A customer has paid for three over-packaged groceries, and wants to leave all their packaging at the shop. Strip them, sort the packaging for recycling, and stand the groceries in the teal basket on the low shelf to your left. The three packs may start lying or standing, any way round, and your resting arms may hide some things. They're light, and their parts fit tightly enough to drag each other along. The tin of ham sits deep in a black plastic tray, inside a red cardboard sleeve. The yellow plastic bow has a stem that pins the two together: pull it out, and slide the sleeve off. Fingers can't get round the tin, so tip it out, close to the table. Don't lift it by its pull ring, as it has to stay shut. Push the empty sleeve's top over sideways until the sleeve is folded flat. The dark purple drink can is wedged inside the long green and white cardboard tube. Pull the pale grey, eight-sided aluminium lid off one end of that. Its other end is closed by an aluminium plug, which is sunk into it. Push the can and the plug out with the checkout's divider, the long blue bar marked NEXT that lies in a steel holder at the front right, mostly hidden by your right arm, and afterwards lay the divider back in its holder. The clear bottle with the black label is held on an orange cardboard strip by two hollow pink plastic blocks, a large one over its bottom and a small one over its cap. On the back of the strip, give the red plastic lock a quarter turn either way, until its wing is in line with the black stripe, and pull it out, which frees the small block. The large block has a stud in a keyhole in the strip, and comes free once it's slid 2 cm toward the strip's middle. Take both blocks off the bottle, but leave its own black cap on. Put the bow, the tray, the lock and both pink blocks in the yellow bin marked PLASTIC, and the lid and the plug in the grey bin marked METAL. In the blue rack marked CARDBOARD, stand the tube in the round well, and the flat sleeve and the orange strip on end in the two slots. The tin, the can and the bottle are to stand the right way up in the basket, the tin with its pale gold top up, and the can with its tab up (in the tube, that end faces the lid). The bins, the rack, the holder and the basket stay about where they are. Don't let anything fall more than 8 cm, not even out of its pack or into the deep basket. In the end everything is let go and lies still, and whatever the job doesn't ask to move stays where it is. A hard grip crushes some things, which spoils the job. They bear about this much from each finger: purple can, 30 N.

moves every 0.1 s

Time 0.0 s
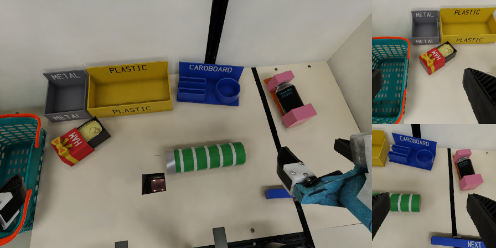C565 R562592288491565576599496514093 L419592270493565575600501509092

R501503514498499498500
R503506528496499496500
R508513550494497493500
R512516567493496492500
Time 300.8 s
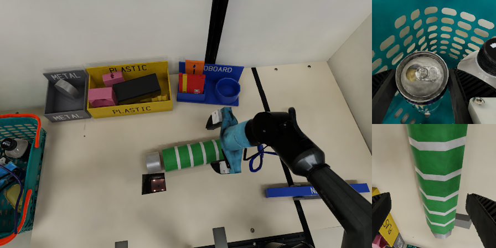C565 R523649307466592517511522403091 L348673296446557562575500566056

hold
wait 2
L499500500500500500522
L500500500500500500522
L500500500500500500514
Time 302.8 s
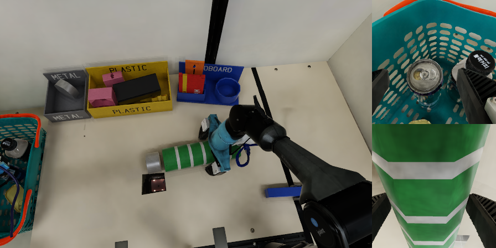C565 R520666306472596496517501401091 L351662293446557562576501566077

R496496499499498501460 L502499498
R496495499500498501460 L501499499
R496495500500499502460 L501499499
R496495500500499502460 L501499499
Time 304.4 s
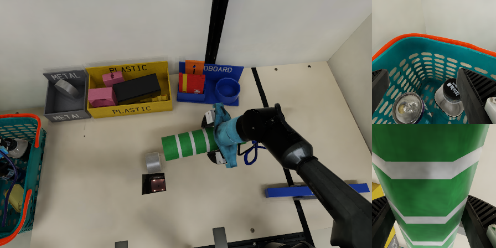C565 R522649314469592523522531407068 L355647307449550570584511553077

R524472556534482488490 L549461552492522511500
R526469558535481485490 L560474547488524508500
R526466554534481483490 L572488537484526506500
R525462553534481482490 L579496530482528505500
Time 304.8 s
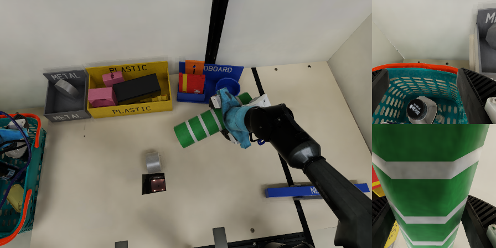C565 R530644330476585547547553429068 L375639322465556576594525525077

R523461548532481481490 L584502521481530504505
R521460544531482479490 L585504515482530503505
R519460539529482479490 L587505507482532504500
R517460537528483478490 L588506502483533503500
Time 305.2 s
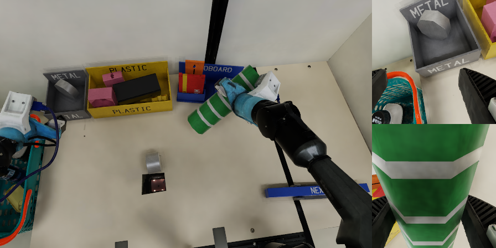C565 R536636343481573566571557458068 L403640327489571570594530485081

R515459536527483478490 L588507494484534502500
R513459535527484478490 L588509488485534501500
R511459535527485477490 L587511480485535501500
R509460535528485477490 L585512475485536500500
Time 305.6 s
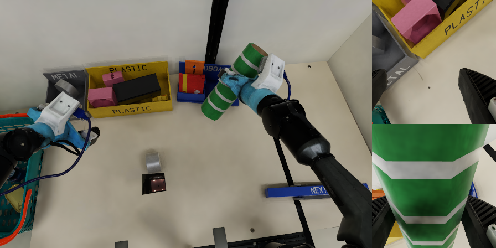C565 R540627353483558580588545486068 L431643322512582556580526445081

R505458536530486478490 L582513467484537500500
R501454536532485479490 L581514462484538500500
R502469529526486479490 L577513456485538499500
R504485522519488478490 L573512452485537498500
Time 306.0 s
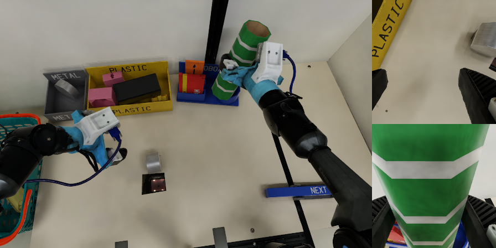C565 R542619364481538591597522511068 L456646310531589532550514414081

R504496516513490481490 L562512455487533498500
R503500513512491483490 L554512459489529497500
R501502509510493488490 L539511471492521497500
R500502506508495491490 L528510481494514498500
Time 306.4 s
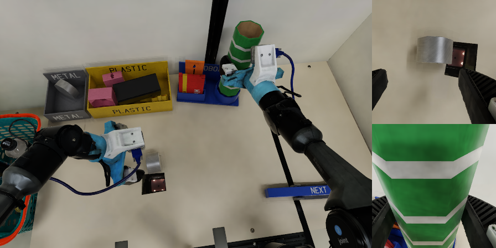C565 R542622367478534592598504522068 L471650298539591512523503403081

R500504503506498496490 L517507491497508498500
R502506501505499499490 L511504496498504499500
R503501501504500500490 L507502498
R503495502504501501490 L506501498
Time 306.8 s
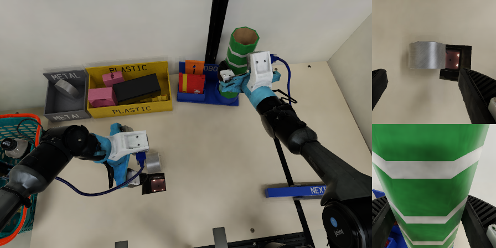C565 R542626367477532592597501524068 L473651297540591510520502402081

R503493503503501500490 L506501498
R502492503 L506501499
R501493502 L505501499
R502493502 L505501499
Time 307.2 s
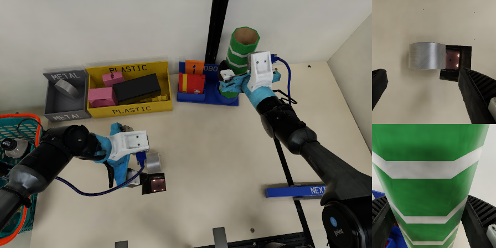C565 R542626367478532592597501523068 L473650297540591510519502402081

R501493502 L505502499
R501493502 L505502499
R501493502 L505502499
R501493502 L505502498
R501493502 L505502498
R501493502 L504501499
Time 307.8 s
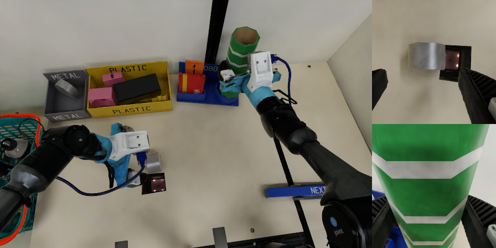C565 R542626367478532592597500523068 L473651297540591509519502402081

R501493502 L504501499
R501494501 L504500499
R501494501 L504500499
R501494501 L504501499
R501494501 L504501499
R501494501 L504500500
R501495501 L504501499
